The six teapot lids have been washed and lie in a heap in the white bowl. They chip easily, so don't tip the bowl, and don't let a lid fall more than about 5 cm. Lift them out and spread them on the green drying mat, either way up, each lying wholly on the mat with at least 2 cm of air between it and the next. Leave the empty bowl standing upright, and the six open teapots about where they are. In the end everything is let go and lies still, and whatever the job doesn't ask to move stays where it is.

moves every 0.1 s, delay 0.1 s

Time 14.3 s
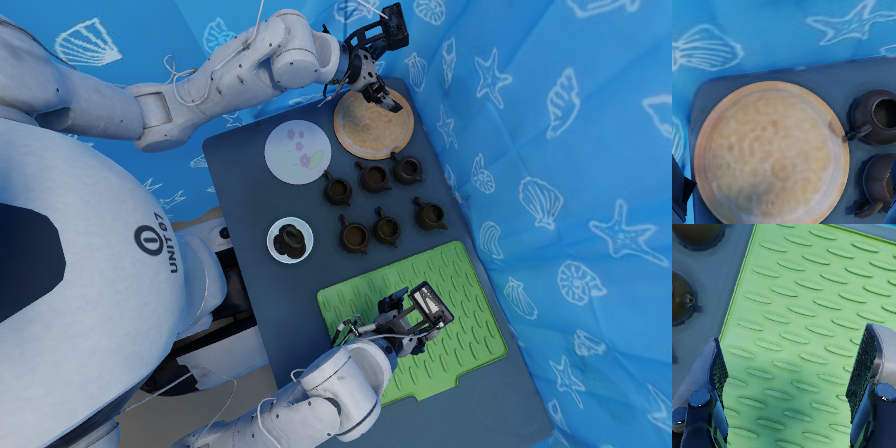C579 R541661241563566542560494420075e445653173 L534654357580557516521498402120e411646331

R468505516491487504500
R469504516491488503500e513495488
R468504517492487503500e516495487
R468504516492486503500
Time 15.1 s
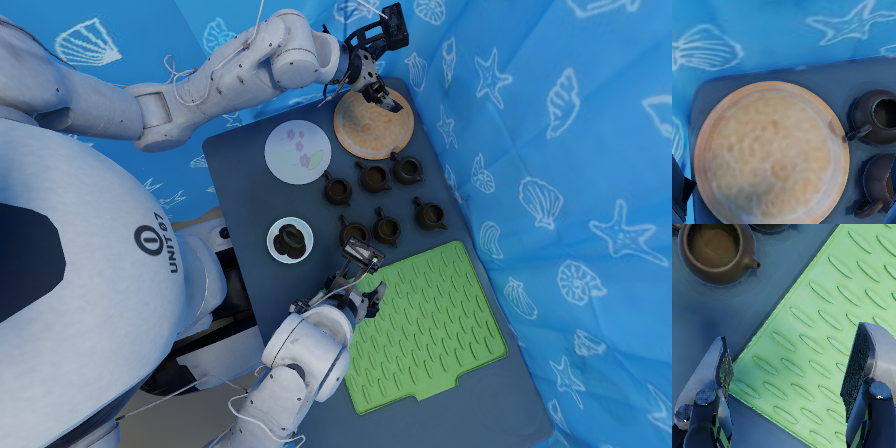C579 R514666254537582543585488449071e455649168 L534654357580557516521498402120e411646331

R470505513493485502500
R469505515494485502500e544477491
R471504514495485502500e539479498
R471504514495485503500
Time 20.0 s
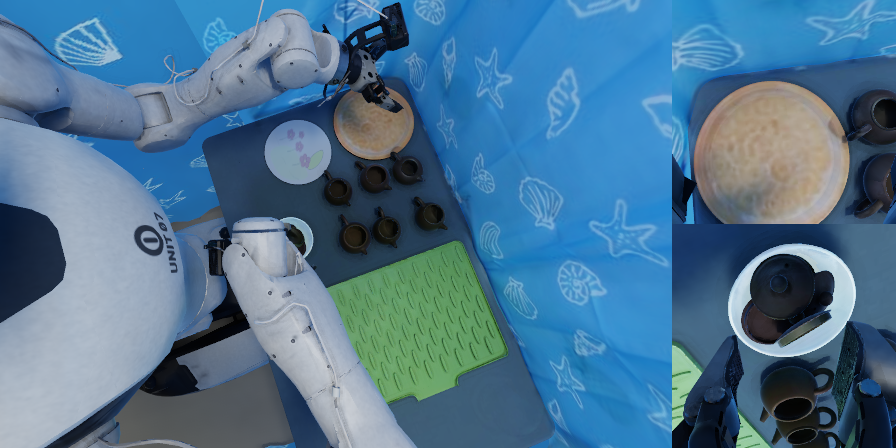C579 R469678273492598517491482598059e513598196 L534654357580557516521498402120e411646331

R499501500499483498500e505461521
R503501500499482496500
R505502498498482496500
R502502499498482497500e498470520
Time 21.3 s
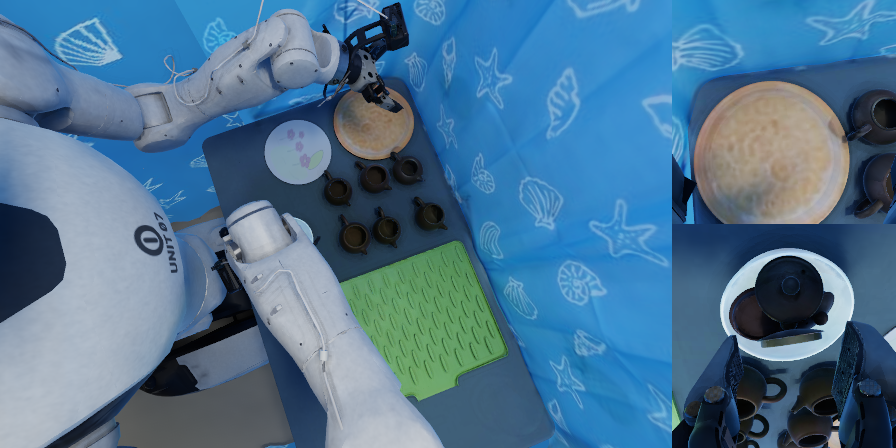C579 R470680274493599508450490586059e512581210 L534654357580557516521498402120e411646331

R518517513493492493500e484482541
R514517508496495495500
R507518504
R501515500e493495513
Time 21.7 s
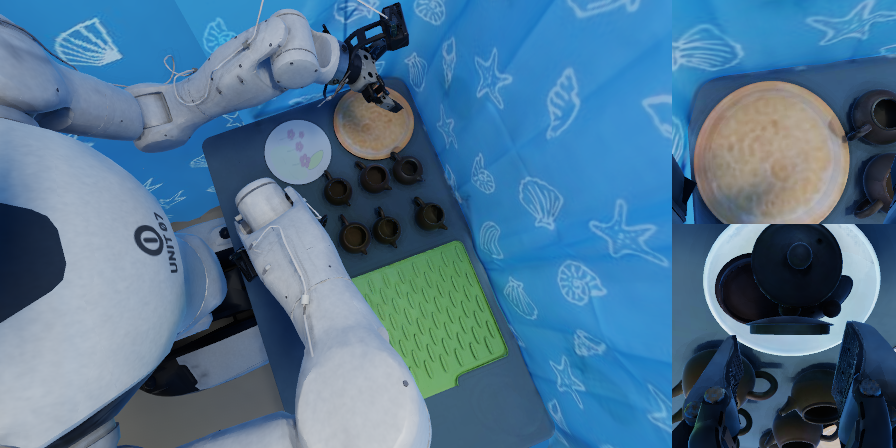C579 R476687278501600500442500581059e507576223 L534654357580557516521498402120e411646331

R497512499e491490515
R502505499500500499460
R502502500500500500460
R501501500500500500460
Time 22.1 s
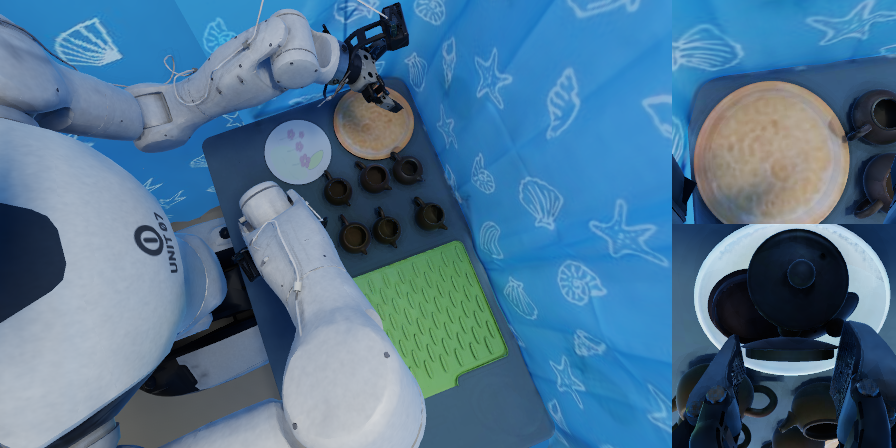C579 R476691278500600500442500582056e505575227 L534654357580557516521498402120e411646331

R501501500500500500460
R501501500500500500460
R501489500
R500477500
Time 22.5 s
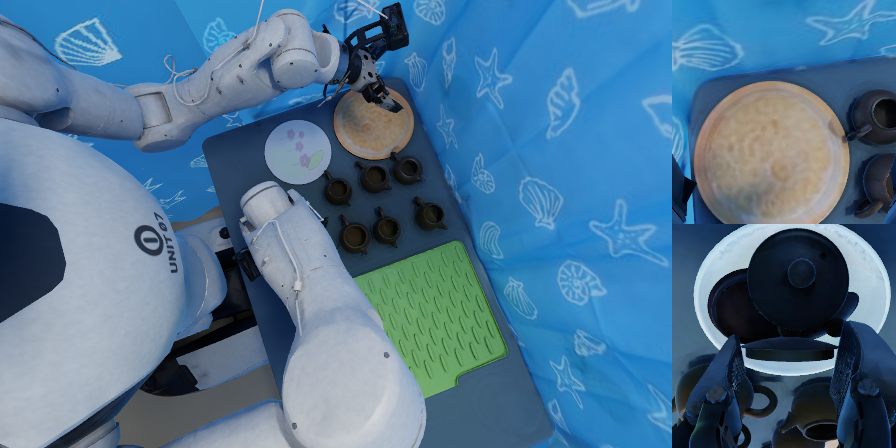C579 R476690278500600500442500582056e505573227 L534654357580557516521498402120e411646331

R499462500e492460497
R499454501e487450497
R503469501
R501489501
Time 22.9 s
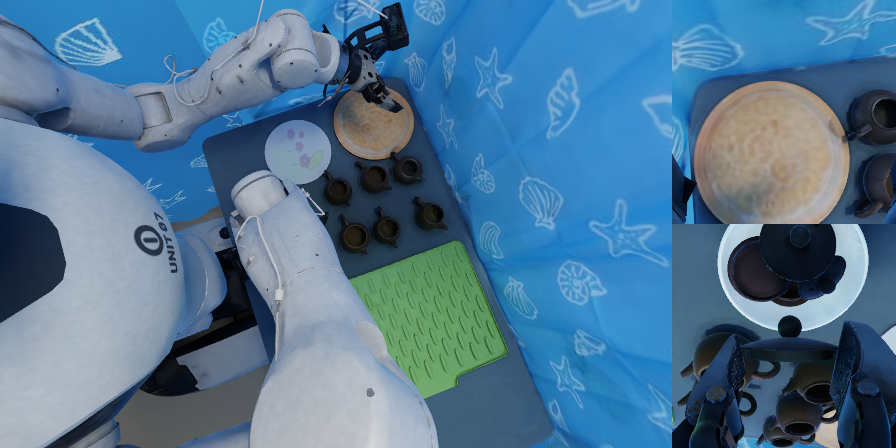C579 R476677278500600500443500582056e503562226 L534654357580557516521498402120e411646331

R498499499
hold
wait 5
R514501496500503499490
R527503492500505499490
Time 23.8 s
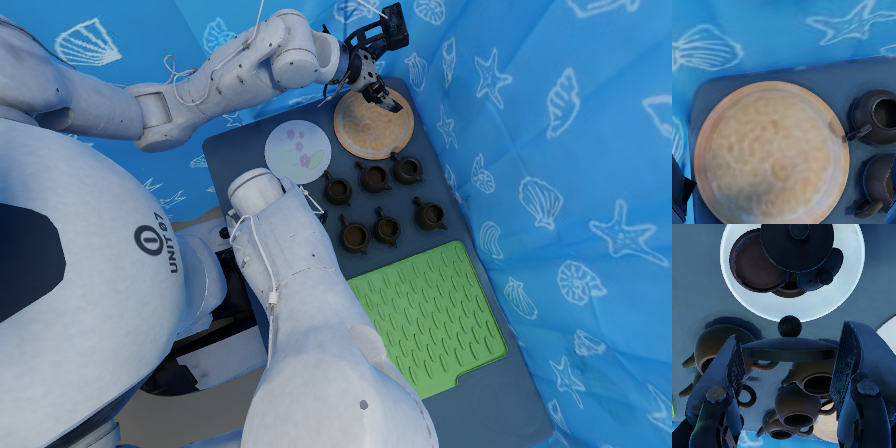C579 R477676278500600500443500582056e502559225 L534654357580557516521498402120e411646331

R535504489500509499490e498488493
R536504489500511498490e495486497
R539503488499511496490
R537504489499511497490
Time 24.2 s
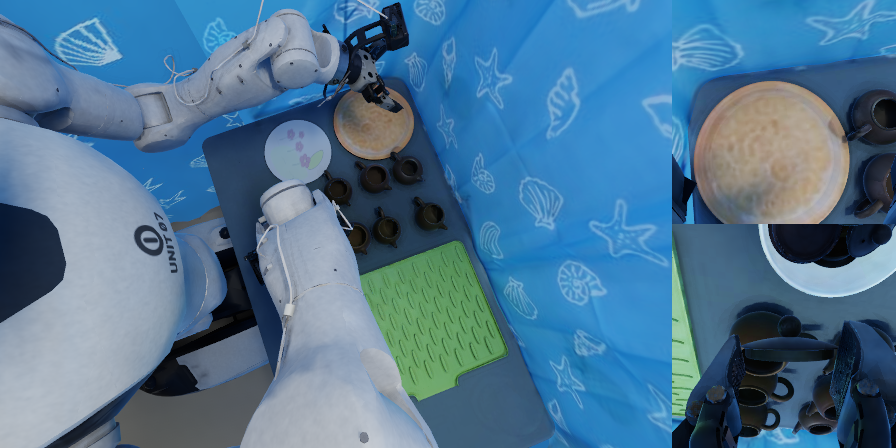C579 R489677274501600500453501588056e502556222 L534654357580557516521498402120e411646331

R536504490500511498490
R535504489500512498490e500496496
R534505488500512499490e498495498
R537503488500511497490
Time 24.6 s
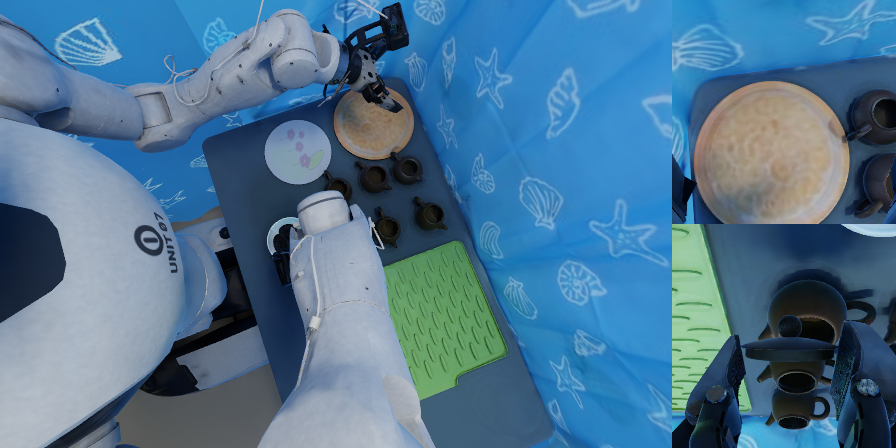C579 R503679270503600499468502595056e504556218 L534654357580557516521498402120e411646331

R537503489500511497490
R535504489500511498490
R534505489500511499490
R534506488500512499490
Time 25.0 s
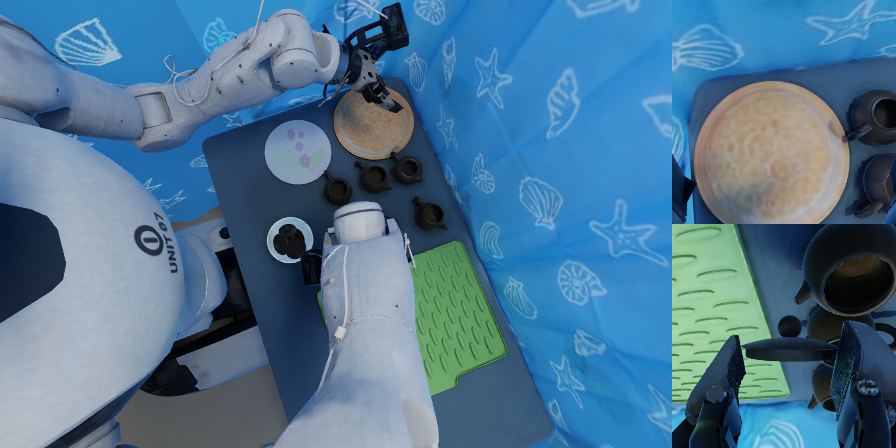C579 R517680266507600499483502599056e505556216 L534654357580557516521498402120e411646331

R534505488500512498490e502504499
R534505488500511498490e502504500
R535505488500511497490
R535505488500511498490
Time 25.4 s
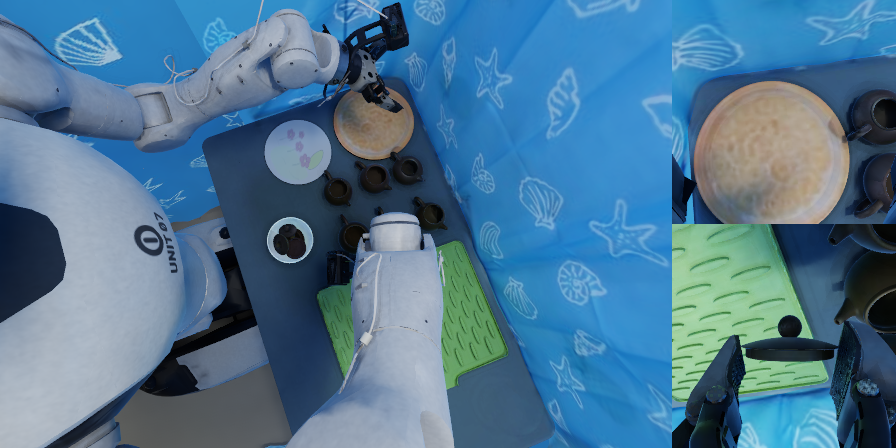C579 R531681261509600498500502600056e506558214 L534654357580557516521498402120e411646331

R534506487500511498490
R534507488501511498490
R532512488501511498490
R530517489500512498490e504519505
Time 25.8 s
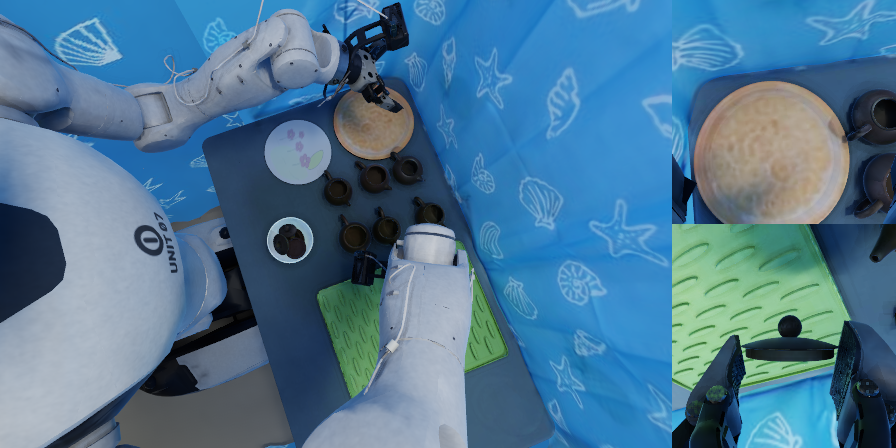C579 R545683257511599498515500599056e508563212 L534654357580557516521498402120e411646331

R517513493500507499490e501512507
R510515496500505499490
R509518497500506499490
R509520495500506499490
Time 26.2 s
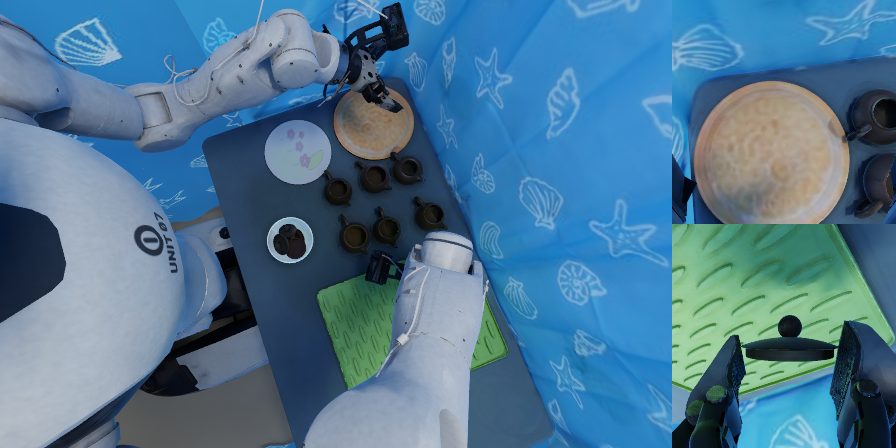C579 R552689255513599498527499596056e509568214 L534654357580557516521498402120e411646331

R505514497500504499490
R502512498
R501511499
R501511499500501500490
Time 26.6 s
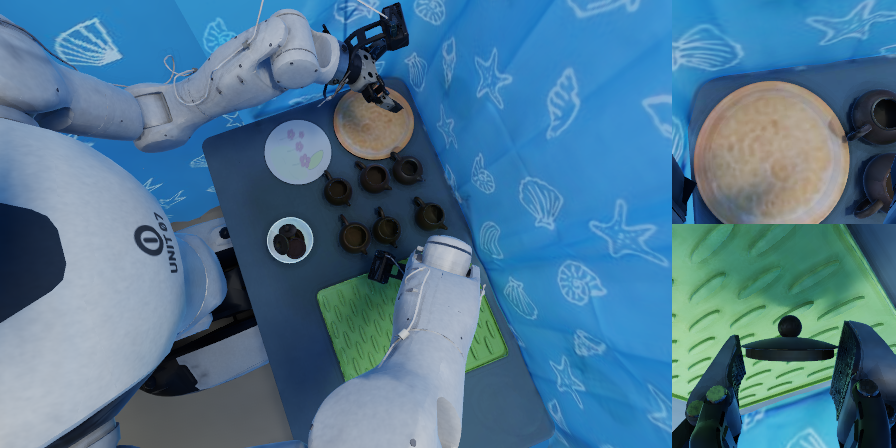C579 R554694254513599497531499595056e510573214 L534654357580557516521498402120e411646331

R501510500
R501509500500501500490e498506507
R501508500e498505507
R501508498499501499490
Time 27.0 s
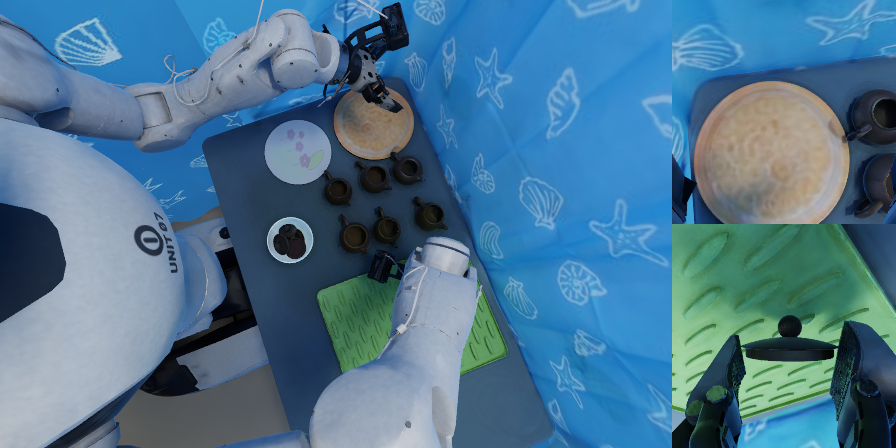C579 R554698254513599497533498594056e510576216 L534654357580557516521498402120e411646331

R501507499
R500504500500500500514
R500501500500500500514
R500500499500500500512
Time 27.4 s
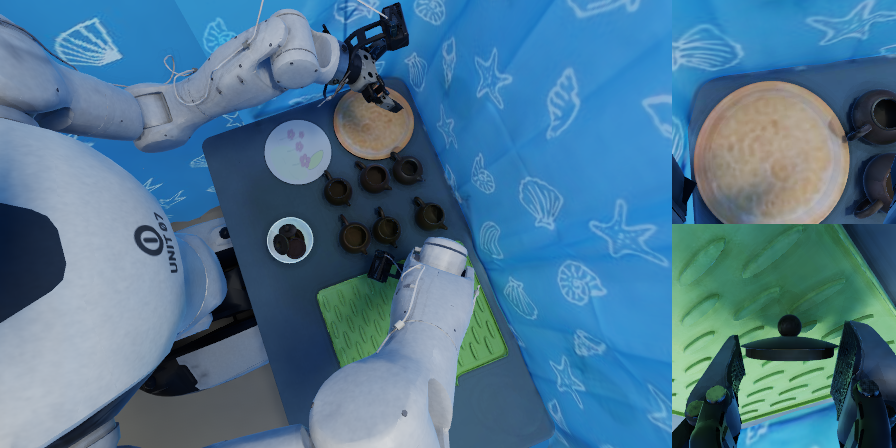C579 R554699254514599497534498594061e510578217 L534654357580557516521498402120e411646331

hold
hold
hold
hold
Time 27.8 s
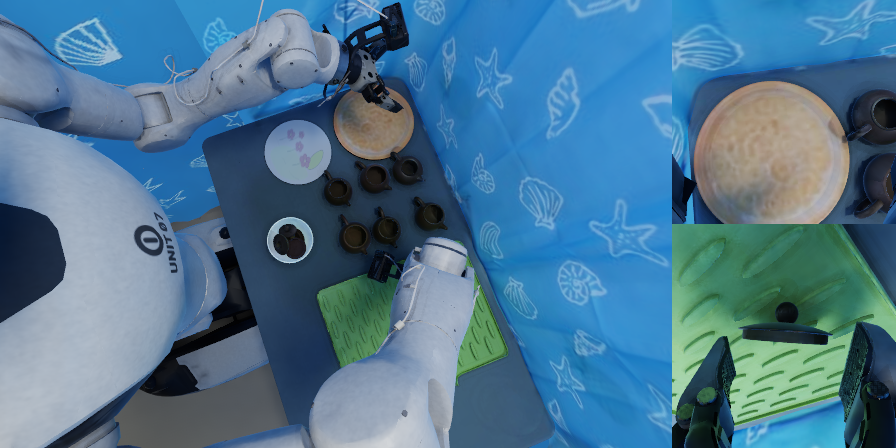C579 R554699254514599497534498594068e510576216 L534654357580557516521498402120e411646331

R498483501
R495466502500502500500
R488461507501509499500
R478467510502514499500
R470480512502514500460
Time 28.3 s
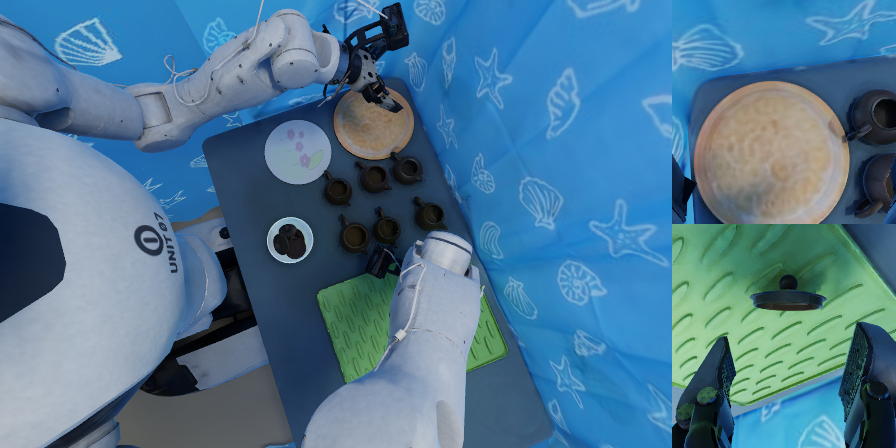C579 R550688255514599496543498590068e509568215 L534654357580557516521498402120e411646331

R469489512502513500460
R467495513502512499467
R466496513502512499485
R466497513502512500494
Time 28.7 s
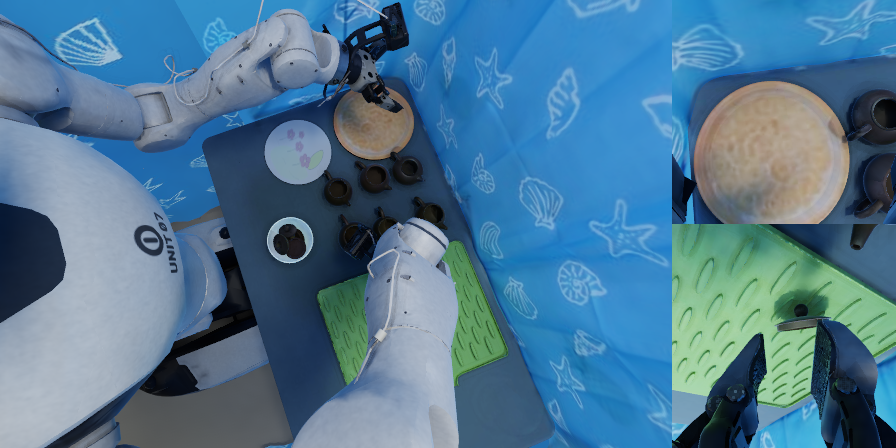C579 R538684259514599496561494579026e507562215 L534654357580557516521498402120e411646331

R467497512502512500500
R466497512502512500500
R466498513502512500500e499501503
R466498513502512500500e500503502
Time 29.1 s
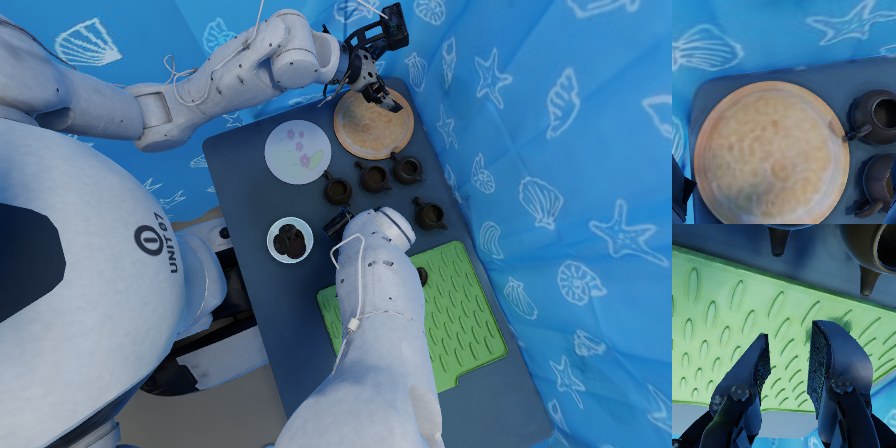C579 R525683264514599496575492566023e506560217 L534654357580557516521498402120e411646331

R464499513502513501500
R464499512501513500500
R464499512502512500500
R463499512502512500500
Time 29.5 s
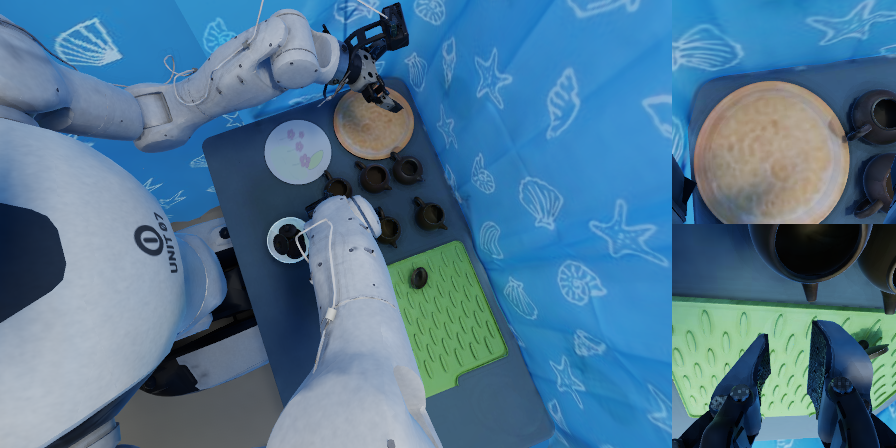C579 R512682268515599496587489548023e505560220 L534654357580557516521498402120e411646331

R464499512502512500500
R464499513502512501500e501511506
R464499512501512501500e502514506
R463499512502513501500
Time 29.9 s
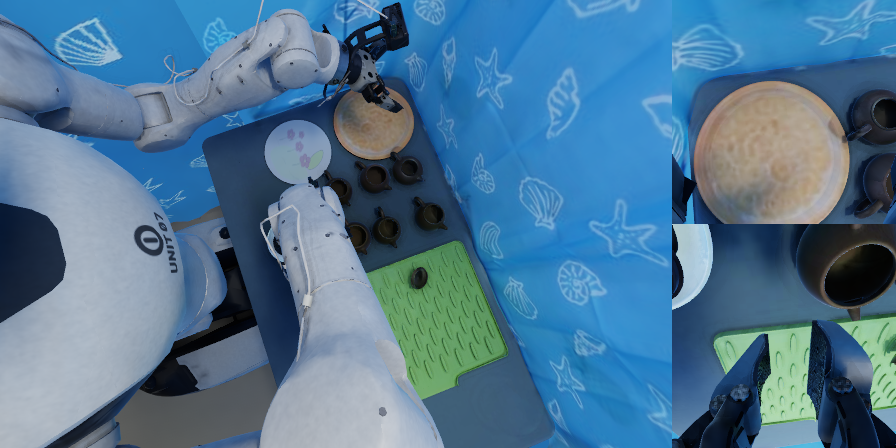C579 R498682273515599496594487530023e504563223 L534654357580557516521498402120e411646331

R463499512502512501500
R477500507501506501500
R479500507501505501500
R479499507501508500500
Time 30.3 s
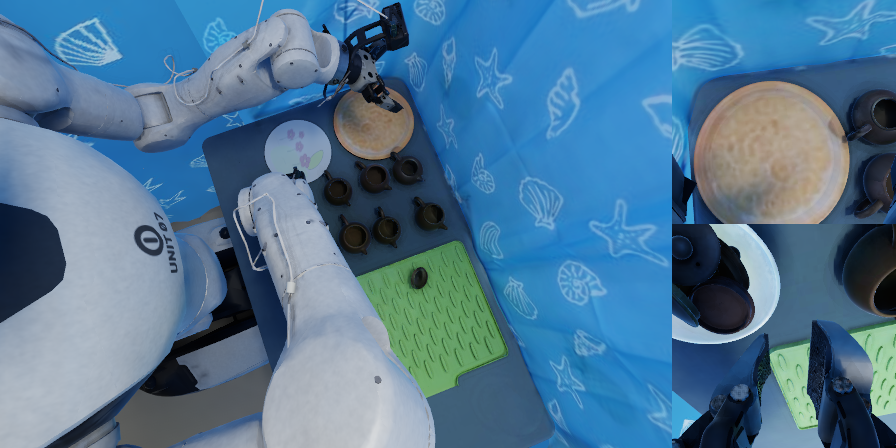C579 R487681277514599496598486515023e504566227 L534654357580557516521498402120e411646331

R476499508501507500500
R485500505501504500500e501510503
R487500504501503501500e502511501
R487500503501504501500
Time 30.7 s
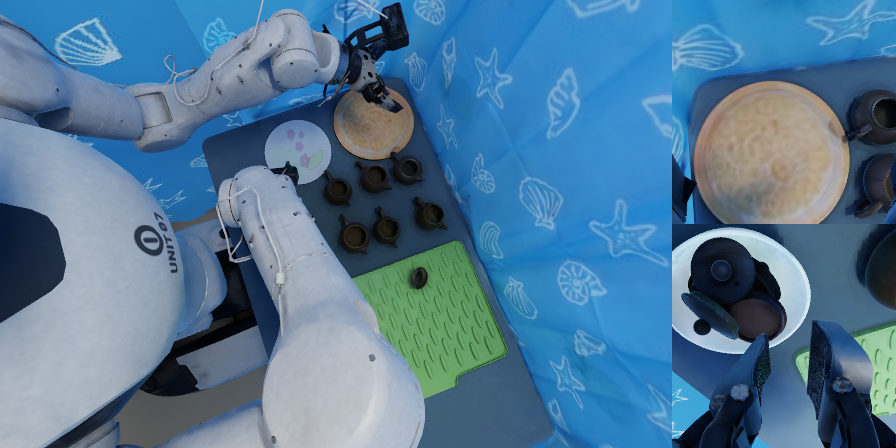C579 R481681279515599496599485506023e503569229 L534654357580557516521498402120e411646331

R487500504500504501500
R489500503
R491500504501502500500
R492500503501503500500
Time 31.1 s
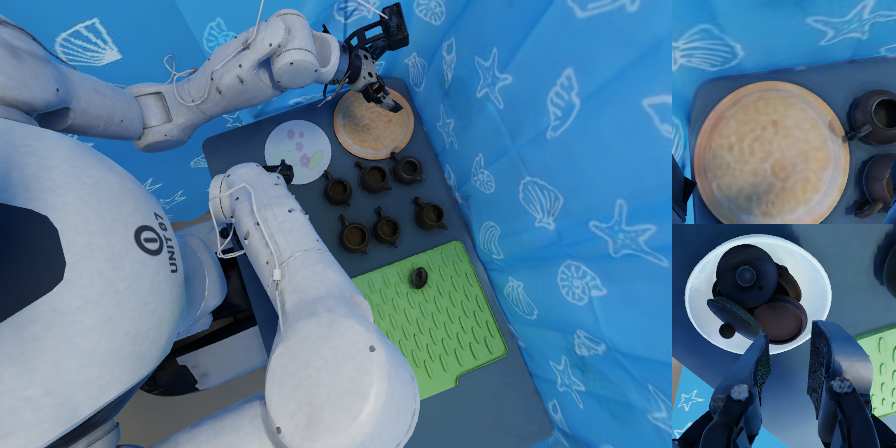C579 R477681280514599496599486501023e503571230 L534654357580557516521498402120e411646331

R491500503500503501500
R491500503500502501500e501508501
R494500503e502508500
R497500502
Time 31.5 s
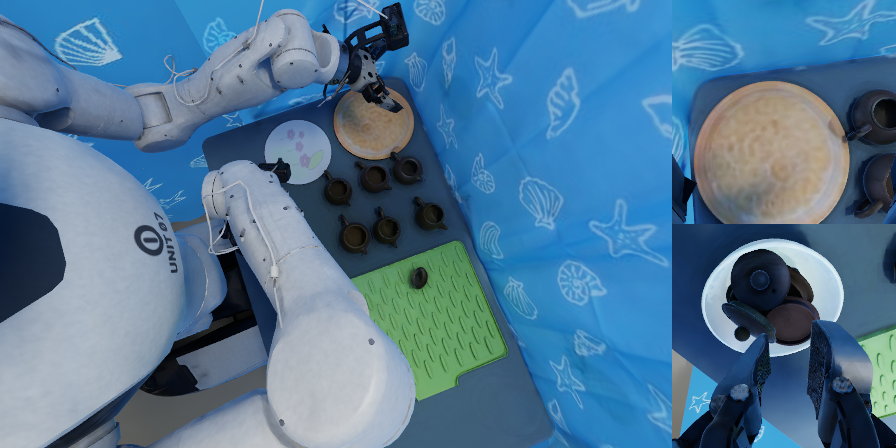C579 R474681281514599496599486497023e503573231 L534654357580557516521498402120e411646331

hold
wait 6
R494511506
R489522512
R490528509
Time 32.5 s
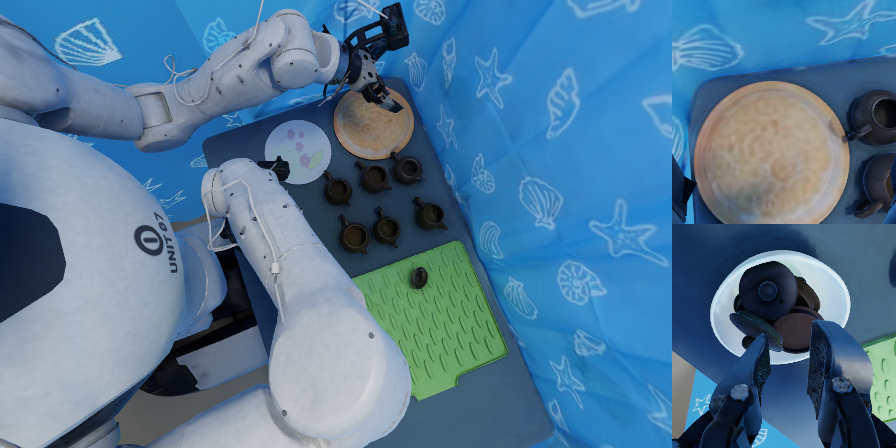C579 R473683283514599496599486497023e502576232 L534654357580557516521498402120e411646331

R495527504
R499521500e500522501
R500515499e502519497
R499508499500501500477
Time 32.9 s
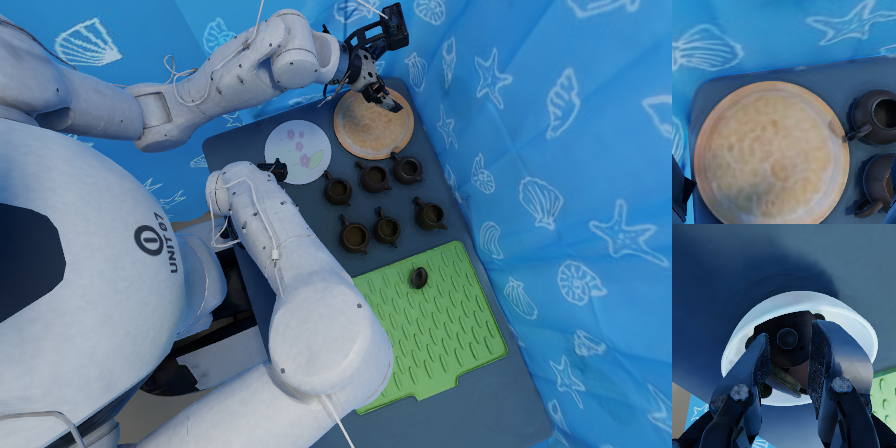C579 R471693285514599496599486497023e500584236 L534654357580557516521498402120e411646331

R499503500500501500477
R500501500500500500488
R500501499500500500488
R500501499500500500488
R501489502
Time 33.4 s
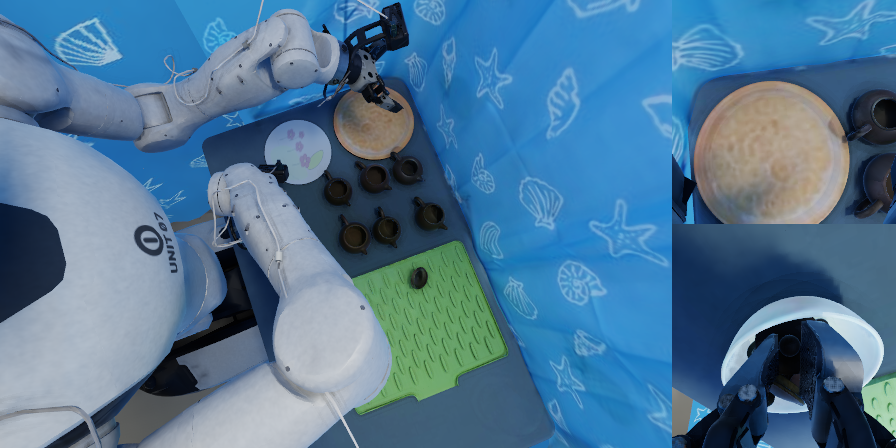C579 R471694285514599496599486496012e501586235 L534654357580557516521498402120e411646331

R502477505
R503462506
R502453505
R502469504e505486492
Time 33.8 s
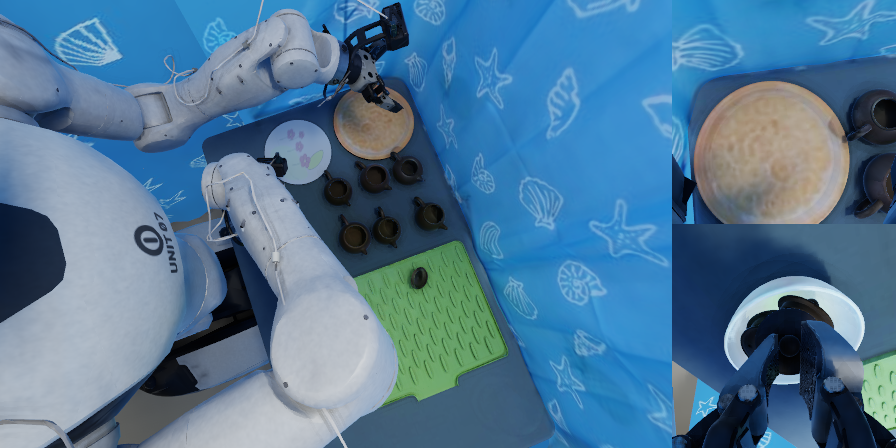C579 R472684286513599495599486496012e501581234 L534654357580557516521498402120e411646331

R502489503e503499495
hold
hold
hold
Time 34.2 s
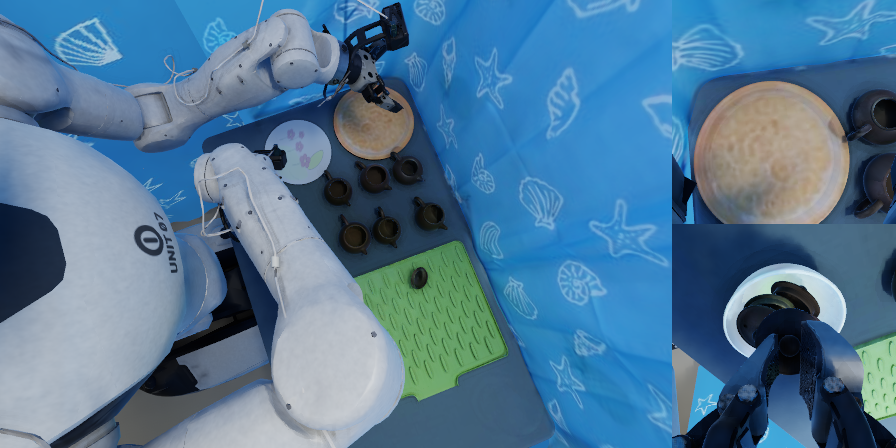C579 R472678287514599496599486496012e503578232 L534654357580557516521498402120e411646331

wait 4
R512501492501499501490
R524502484502499501490
R533502480503499500490
R532502481504498501490
R532502481504498501490
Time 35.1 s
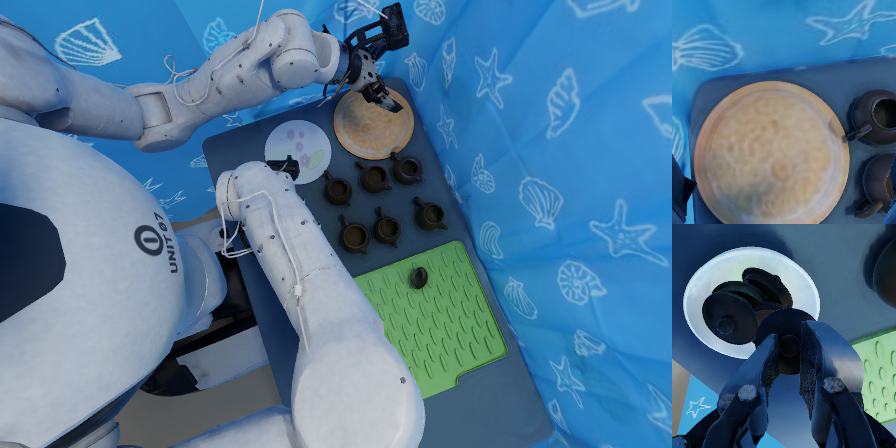C579 R481679281512599500599488498012e507576223 L534654357580557516521498402120e411646331

R532502480503499501490
R532501480503499501490e511501462
R532501481504498501490e509502461
R530503480504498502490
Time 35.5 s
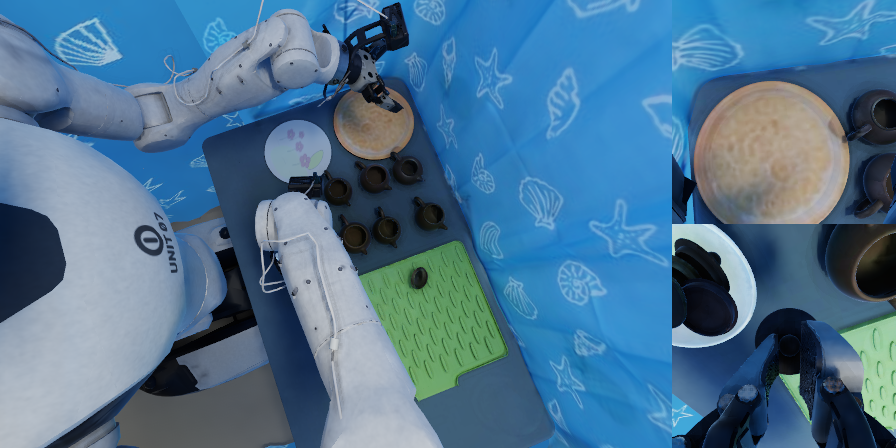C579 R494680274510599506599490501012e512575208 L534654357580557516521498402120e411646331

R530503480504499501490
R533502480504499501490
R532502480504498501490
R533502480504499501490
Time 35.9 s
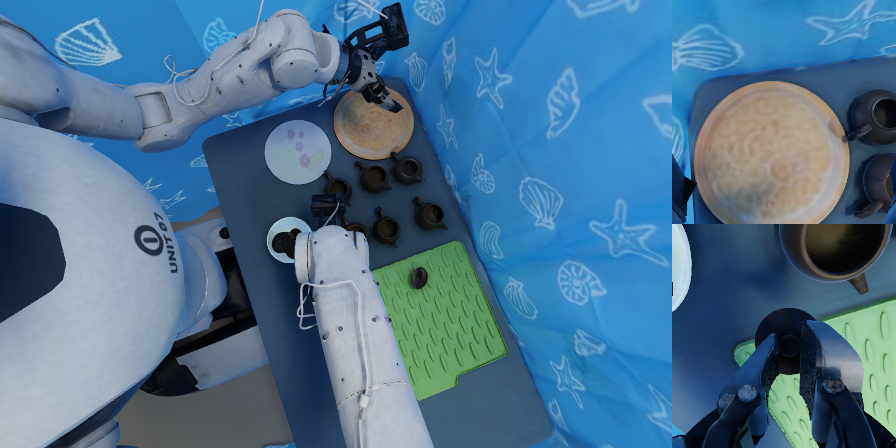C579 R505681266506599512600493504012e514575194 L534654357580557516521498402120e411646331

R533501481504499501490
R534501480503499500490
R534501480503499500490e496507471
R534502481504499501490e496509471
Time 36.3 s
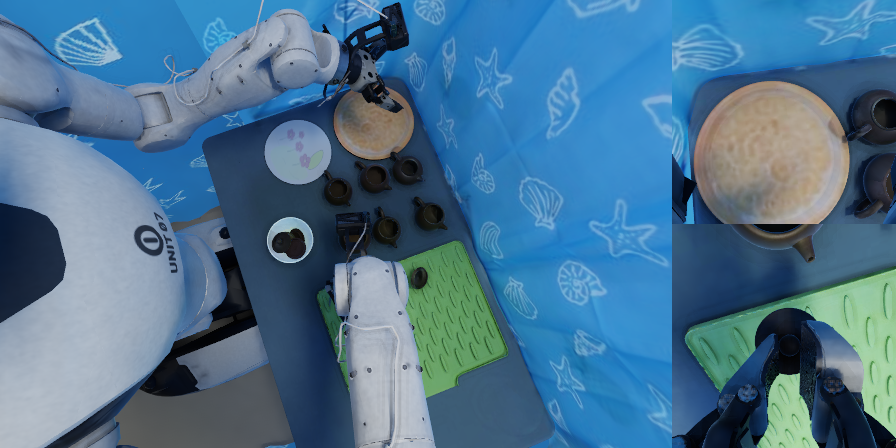C579 R518682258504598518600494507012e513575183 L534654357580557516521498402120e411646331

R532503481505499501490
R532503480504499501490
R532503479503499501490
R533502480504499500490
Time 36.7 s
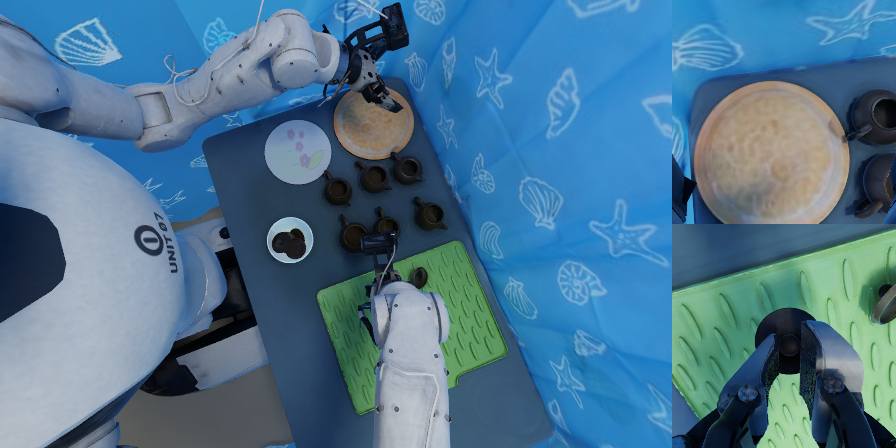C579 R530682251501597524599496510012e511577173 L534654357580557516521498402120e411646331

R533502480504499501490
R533503479504499501490
R533503479504500500490e497511489
R531504479503500501490e497513491
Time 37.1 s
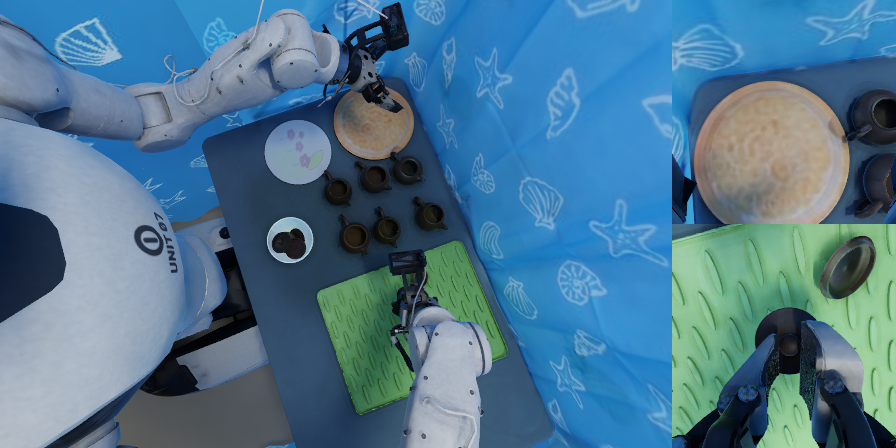C579 R543683244499595530599497513012e510579169 L534654357580557516521498402120e411646331

R531504481504499501490
R531509482504499501490
R529514481504499501490
R517511489
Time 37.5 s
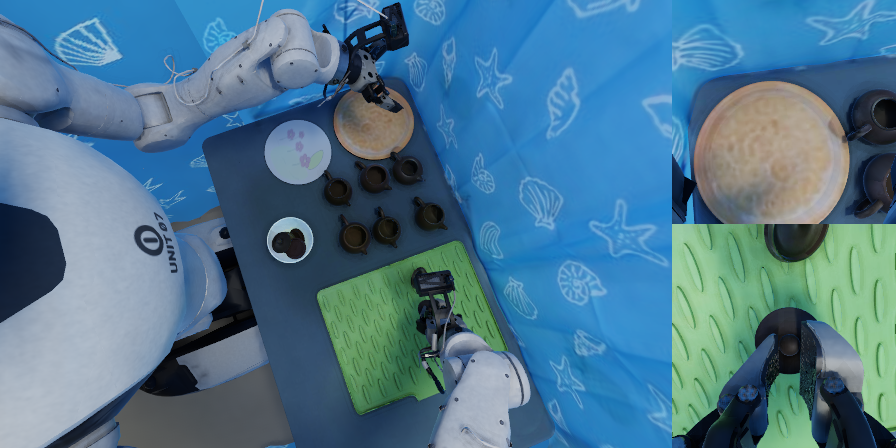C579 R555685236497593536599498515012e509584167 L534654357580557516521498402120e411646331

R510514493501500500490
R508517497502498500490
R508520493502499501490
R505513496
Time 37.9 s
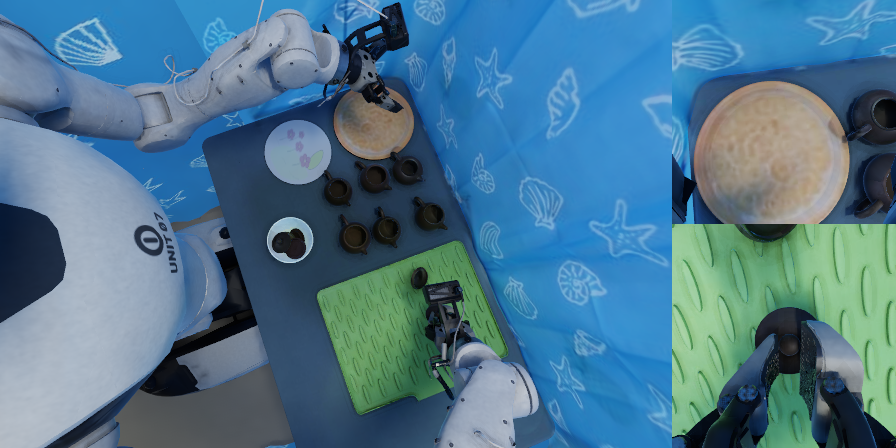C579 R559691233496592539599497517012e510588169 L534654357580557516521498402120e411646331

R503511498
R501510500
R500510499
R501509499501499500490
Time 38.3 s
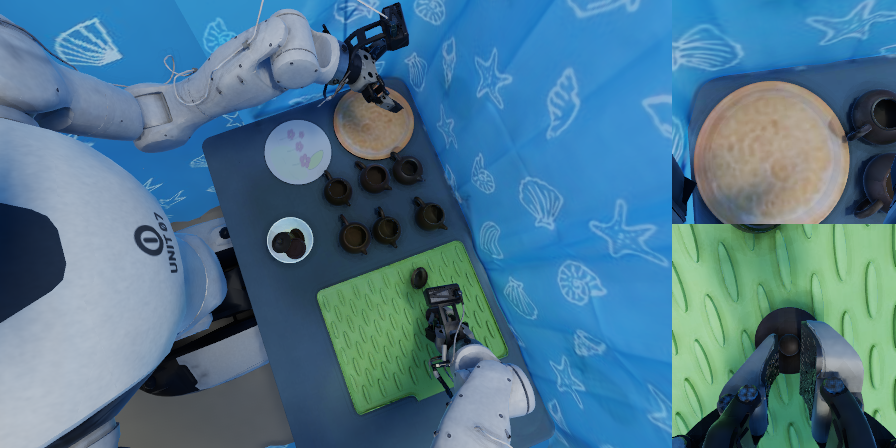C579 R560696233495592540599498517012e510591172 L534654357580557516521498402120e411646331

R501508500
R500507499
R500507501e502500508
R501506500e503499508
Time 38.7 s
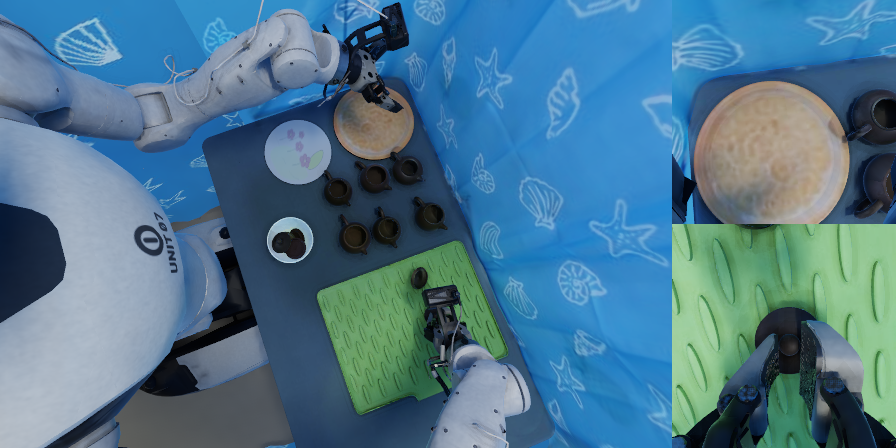C579 R560699233495591541598498517012e511593173 L534654357580557516521498402120e411646331

R502502499499500500514
R503499499500500499514
R502498500500500499511
hold
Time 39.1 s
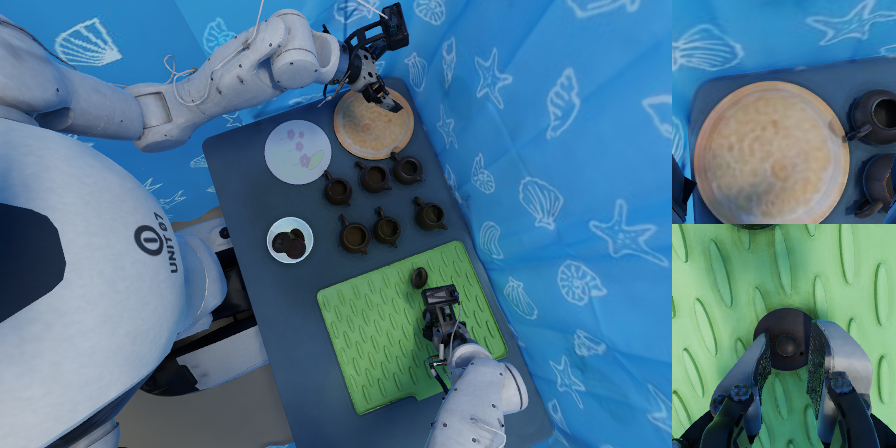C579 R560700233495591541598498517023e511593174 L534654357580557516521498402120e411646331

hold
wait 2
R498483501500499500500
R497467502499498500500
R492463506498491499500
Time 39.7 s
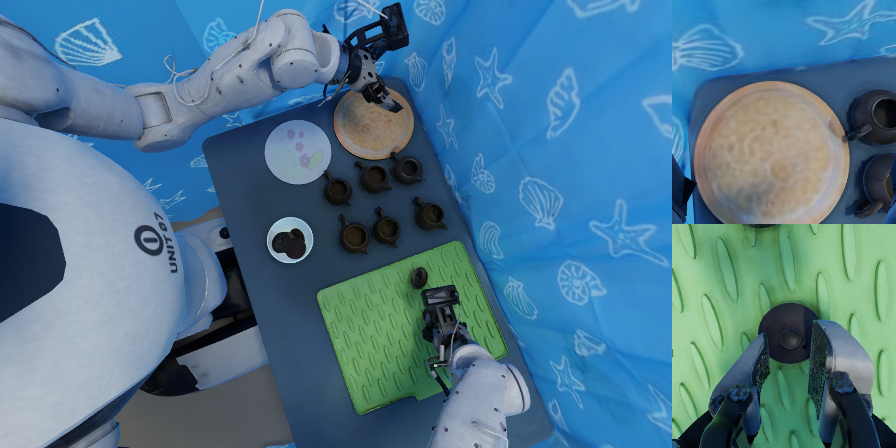C579 R560696232495592539598498518024e511590173 L534654357580557516521498402120e411646331

R484468509497484498500
R476480512496483498533
R473487514496484498533
R469494514496483499521
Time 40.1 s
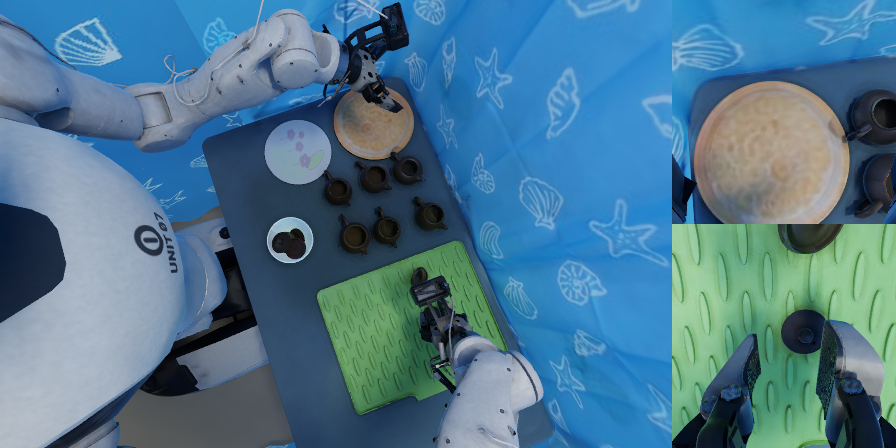C579 R553685236490594533593497537044e511582171 L534654357580557516521498402120e411646331

R469497515497482500505
R468499515497482500500e503488514
R468499516497483500500e504486517
R469498515497483500500
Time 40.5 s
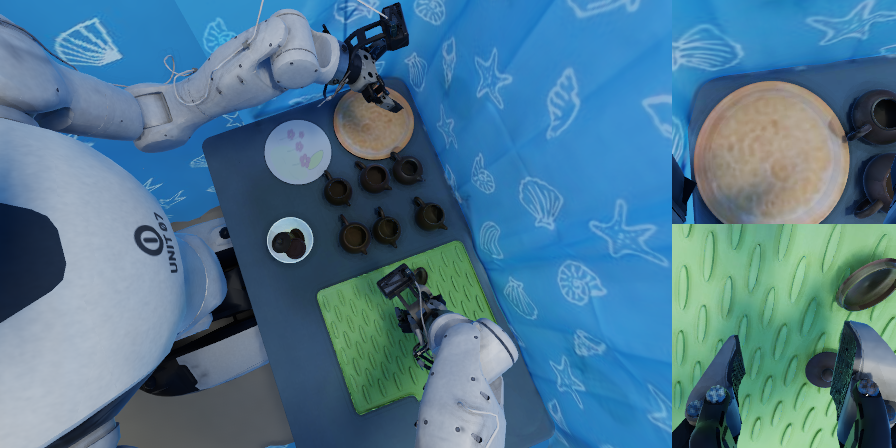C579 R540684242483595525581499559056e512579175 L534654357580557516521498402120e411646331

R469498514498482501500
R468499514498482502500
R469499516499483502500e503487525
R468499516499483502500e502484528
